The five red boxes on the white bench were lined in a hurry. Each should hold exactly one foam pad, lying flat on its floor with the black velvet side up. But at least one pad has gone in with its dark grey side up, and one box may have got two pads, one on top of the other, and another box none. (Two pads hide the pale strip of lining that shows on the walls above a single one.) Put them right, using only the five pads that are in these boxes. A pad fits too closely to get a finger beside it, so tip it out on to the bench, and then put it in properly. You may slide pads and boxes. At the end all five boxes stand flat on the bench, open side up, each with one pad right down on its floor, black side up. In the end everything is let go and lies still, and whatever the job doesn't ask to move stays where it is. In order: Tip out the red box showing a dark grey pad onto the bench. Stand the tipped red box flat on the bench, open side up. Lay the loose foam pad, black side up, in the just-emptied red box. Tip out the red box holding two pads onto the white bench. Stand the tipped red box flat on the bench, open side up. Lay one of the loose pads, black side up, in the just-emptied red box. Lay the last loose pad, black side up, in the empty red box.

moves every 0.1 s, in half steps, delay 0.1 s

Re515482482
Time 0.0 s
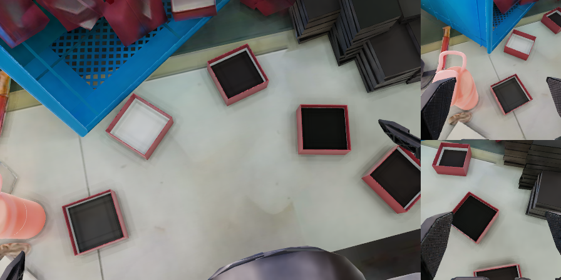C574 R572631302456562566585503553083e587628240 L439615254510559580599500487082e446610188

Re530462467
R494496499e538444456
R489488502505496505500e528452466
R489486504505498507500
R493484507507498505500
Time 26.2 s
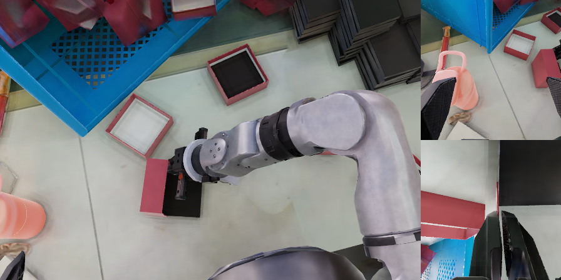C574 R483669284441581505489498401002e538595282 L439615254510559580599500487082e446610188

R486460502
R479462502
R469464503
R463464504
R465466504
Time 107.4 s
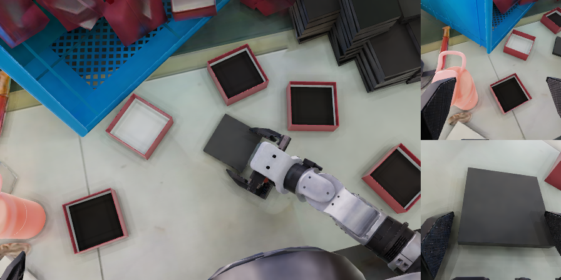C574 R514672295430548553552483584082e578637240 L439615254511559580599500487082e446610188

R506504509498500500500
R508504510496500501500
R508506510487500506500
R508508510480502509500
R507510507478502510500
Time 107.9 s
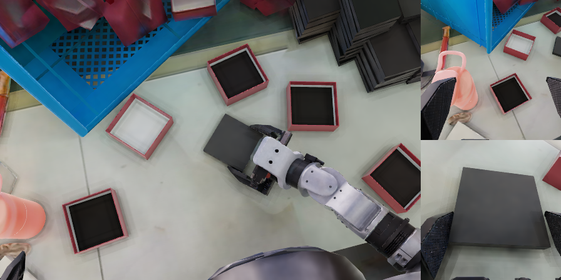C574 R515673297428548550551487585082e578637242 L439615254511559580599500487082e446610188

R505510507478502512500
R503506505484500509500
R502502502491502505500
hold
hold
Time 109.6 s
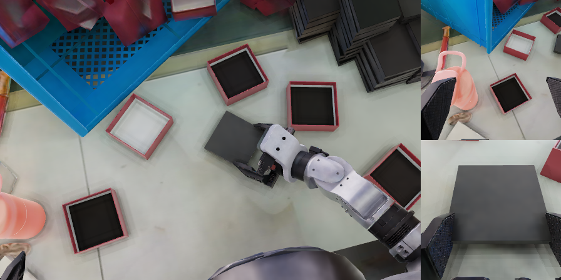C574 R516671299426550545552499585074e578636245 L439615254511559580599500487082e446610188

R433398511508488477500
R434404505507488473500
R462446497536468460500
R487484492566446447500
R505510493590430439500
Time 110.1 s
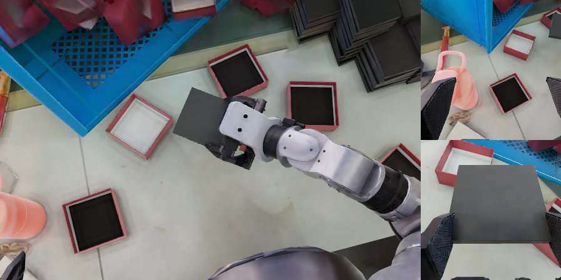C574 R503651302431557544537475590074e573631261 L439615254511559580599500487082e446610188

R492502490595422444500
R492502490595420444500
R494504491596420442500
R497506493598420440500
R499508496598420440500
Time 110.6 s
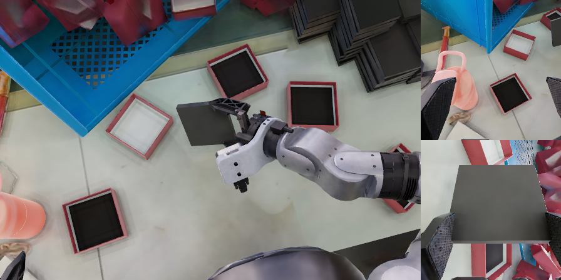C574 R503651300430556545468420551074e578616269 L439615254511559580599500487082e446610188

R499508496598420440500
R500506498600422440500
R502506498600422439500
R504504503602422439500
R476494508570442449500
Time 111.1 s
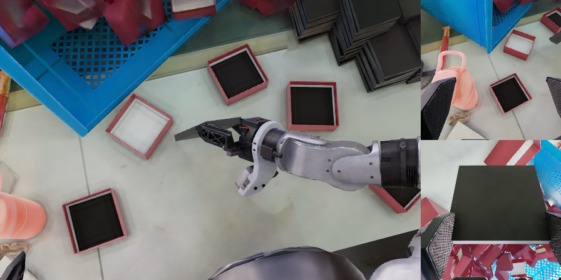C574 R502653298428555542430439462074e576608273 L439615254511559580599500487082e446610188

R451486516540464460500
R438480517517482471500e439490536
R439478524511488472500e431486533
R434472527511488473500
R436470527512488476500
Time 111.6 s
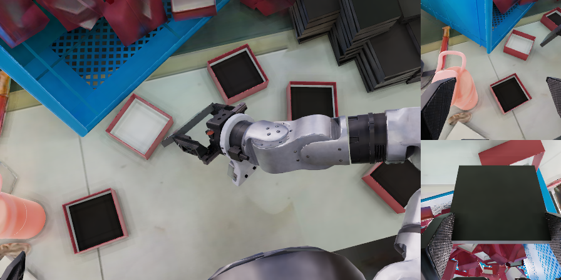C574 R491650299433564538434472431074e564604280 L439615254511559580599500487082e446610188

R438480530510488475500
R434484531510488475500
R440486530508488477500
R450490528506490479500
R457490527505492483500
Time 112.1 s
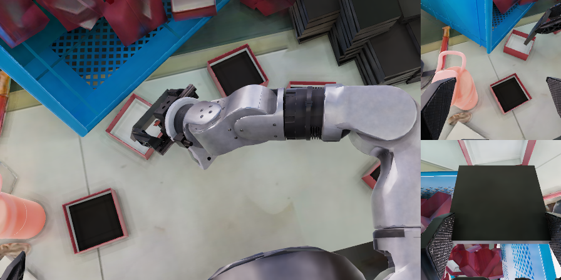C574 R477648302441574534440489421074e545598283 L439615254511559580599500487082e446610188

R461490526506494487500
R469488525506496489500
R474486522506498491500
R478486520505498493500
R486488520505500497500
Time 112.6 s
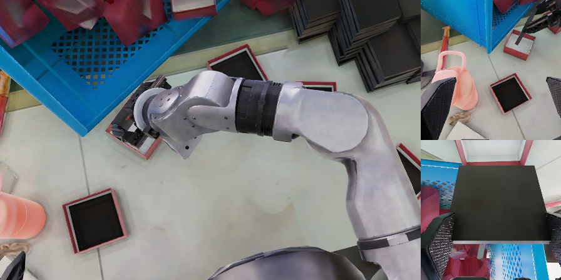C574 R469648304447579531445496417074e533595281 L439615254511559580599500487082e446610188

R495492517
R497496516506502501500
R496500513506502501500
R496504513506502501500
R498504514
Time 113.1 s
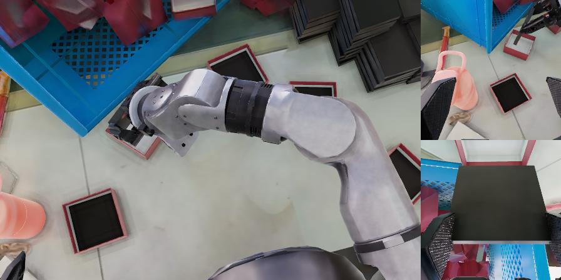C574 R468649304448580531445497417074e530595280 L439615254511559580599500487082e446610188

R498498514506502501500
R498494512
R496492511
R498490512
R498490514
R498490512
R498490514
R498492512
R498490512
R498490512
R498490512
R498490512
R498490512
R498490512
R498490512
R500496512492500513500
R502502511480500521500
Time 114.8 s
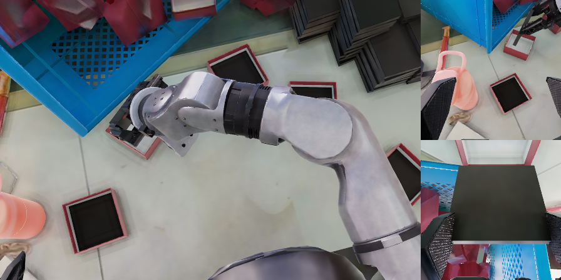C574 R468650305448580531445496417074e530596280 L439615254511559580599500487082e446610188

R503510515480502521500
R498514512487500516500
R496510513496500509500
R498506512
R502500514
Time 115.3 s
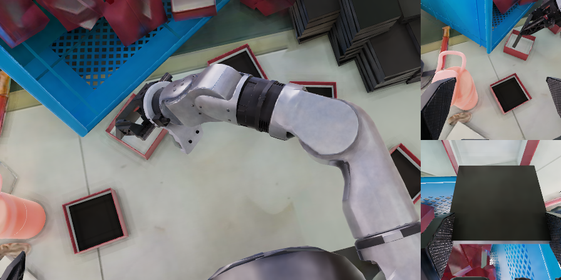C574 R469654306440577521446481418074e533600281 L439615254511559580599500487082e446610188

R505498519
R506496521
R504498521504502499500
R506504513510502502500
R506508511513504506500
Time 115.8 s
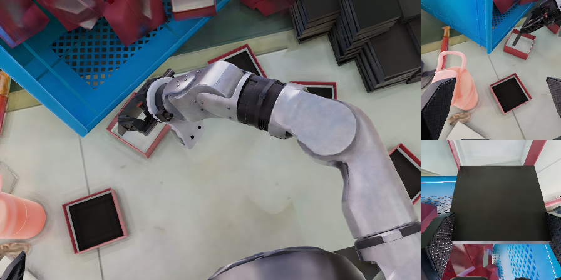C574 R470655308439576522446481418074e534601281 L439615254511559580599500487082e446610188

R505510507519504518500
R499508504524504523500
R485506505533504520500
R469506505538502515500
R466508506537500511500
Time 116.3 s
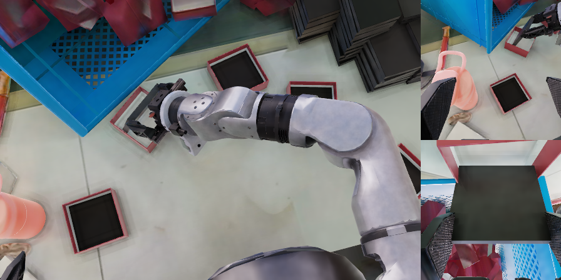C574 R471660309433566534445487417074e540607282 L439615254511559580599500487082e446610188

R470510507532500506500
R486508510522502504514
R497506508512502502500
R511506504506502501496
R515508497506500501493
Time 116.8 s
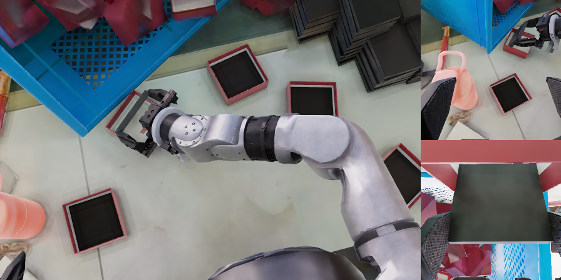C574 R467664308431559543445497416080e537612280 L439615254511559580599500487082e446610188

R511504498
R507504495
R505506497
R507508497
R504504499
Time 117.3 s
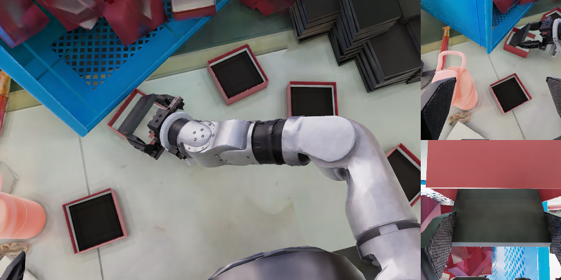C574 R470666307431558544445498416075e539613280 L439615254511559580599500487082e446610188

R500498502
R495494505
R490492508
R484492509
R484490511
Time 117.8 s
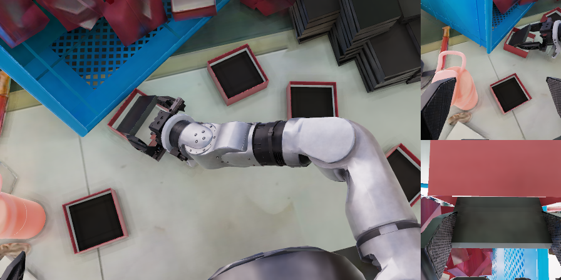C574 R470667307431558544445499416075e539614280 L439615254511559580599500487082e446610188

R488490510
R493490507
R493490505
R493490505
R493490505
R493490503
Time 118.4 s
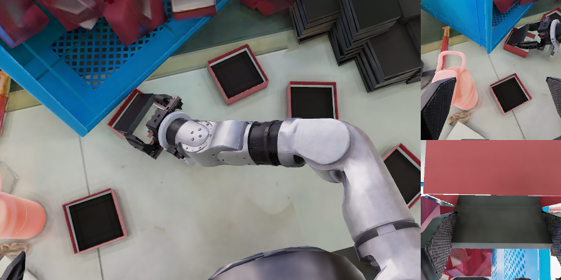C574 R469667308431558544445499416075e538614279 L439615254511559580599500487082e446610188

R493490503
R493490503
R495490505
R493490505
R495490505
R495490505
R493490503
R495490505
R493490505
R491490503
R491490503502500502508
R492490501502500502508
R493490503502500502505
R493490503
R493490503
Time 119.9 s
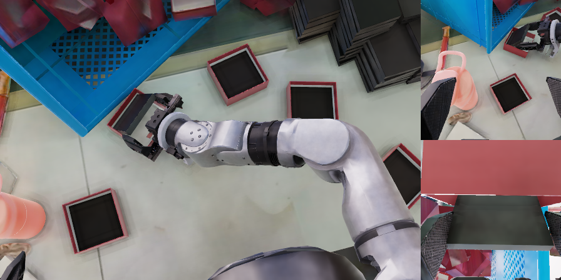C574 R469667307431558544446499416082e538614279 L439615254511559580599500487082e446610188

R493490503
R493490503
R493490503
R495492503
R497494504
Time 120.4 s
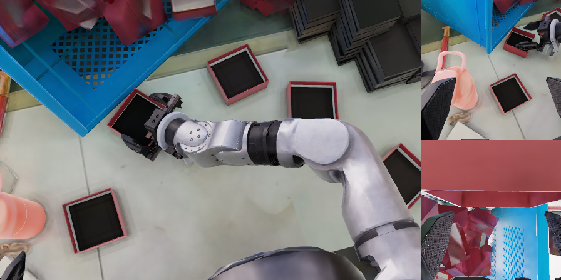C574 R468666307431557544446499416082e538614280 L439615254511559580599500487082e446610188

R498496502
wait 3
R500480500
R500462500
R531462499496502497500
R559474498495506495500
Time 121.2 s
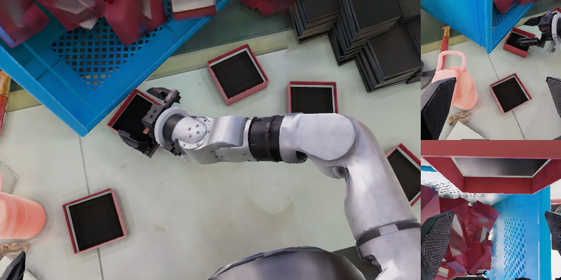C574 R469661308431557545445499416082e540611281 L439615254511559580599500487082e446610188

R573482499493506495500
R569482490492504497500
R572480494492504497500
R572480494494504497500
R570480494494504497500
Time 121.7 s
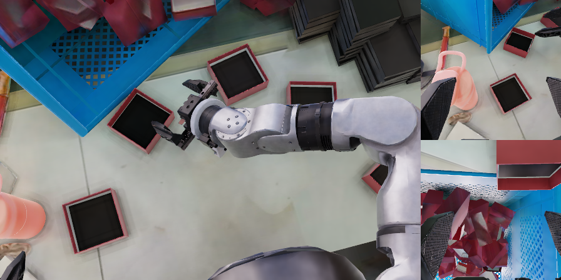C574 R485656310436561547440499420082e554604283 L439615254511559580599500487082e446610188

R572480494494504497500
R570482494495504495500
R572484494493504495500
R574486493493504495500
R576486495493504495500
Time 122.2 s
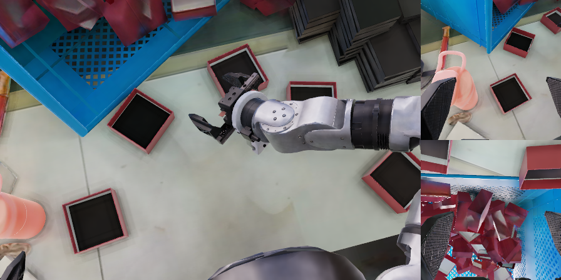C574 R502651311441564549435499424082e567598279 L439615254511559580599500487082e446610188

R574488493492504497500
R574488495492504497500
R574488495493506495500
R574488495493506495500
R578488496493506495500
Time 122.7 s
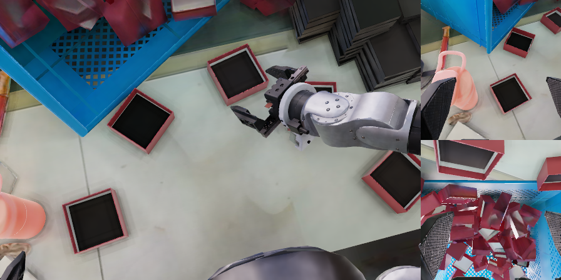C574 R519646312445567550431498428082e579591271 L439615254511559580599500487082e446610188

R578490496493506495500
R578490496493504495500
R580490498495506495500
R580492498495506495500
R581490500495506493500
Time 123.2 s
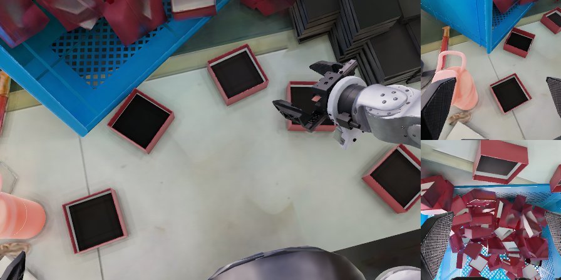C574 R536642312449569551427497432082e586587261 L439615254511559580599500487082e446610188

R581490500493506493500
R579492502493508493500
R555498500495506495500
R547496500497504495500
R542496501496504497500
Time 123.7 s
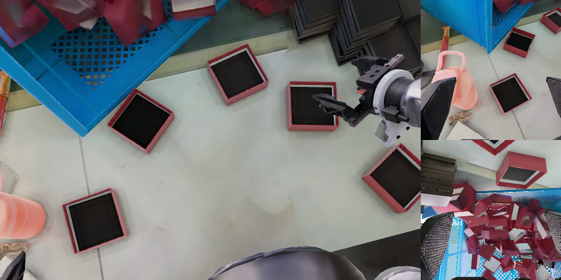C574 R550639312454572551424498435082e590585254 L439615254511559580599500487082e446610188

R546496504499506496500
R538498501498504498500
R533498500498504498500
R529500499
R524502500
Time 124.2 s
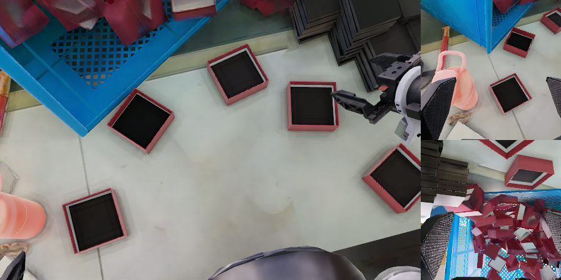C574 R556637312456573552423498437082e590585251 L439615254511559580599500487082e446610188

R522500500498504498500
R522500500
R522500500
R520502500496502497500
R516504499
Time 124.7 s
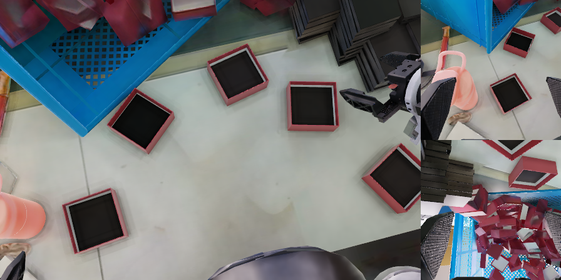C574 R559636313456573552422498437082e591585250 L439615254511559580599500487082e446610188

R513504498
R508504499
R508504499
R508504499
R508504499
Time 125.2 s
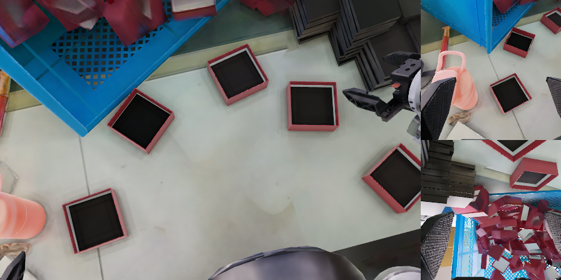C574 R560636313457574552422498438082e591584250 L439615254511559580599500487082e446610188

R508504499
R508504499
R506504499
R506504499
R507506497
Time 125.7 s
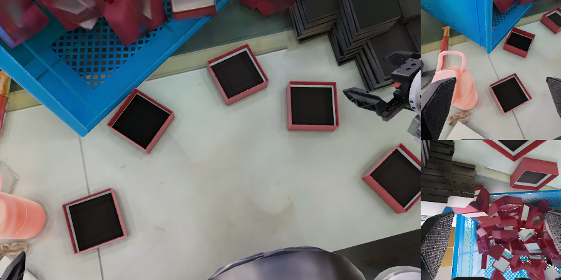C574 R560636313457574552422498438082e591584250 L439615254511559580599500487082e446610188

R507506497
R506506499
R506506499
R506506499
R509506497
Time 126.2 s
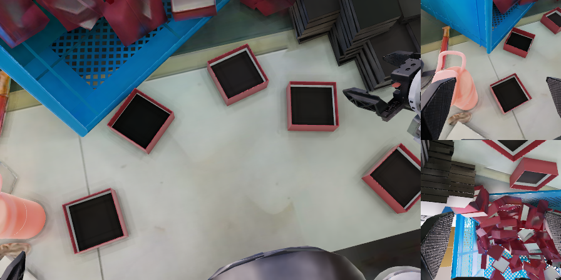C574 R560636313457574552422498438082e591584250 L439615254511559580599500487082e446610188

R507506497
R508506499
R509506497
R509506497
R506506499
R507506497
R509506497
done
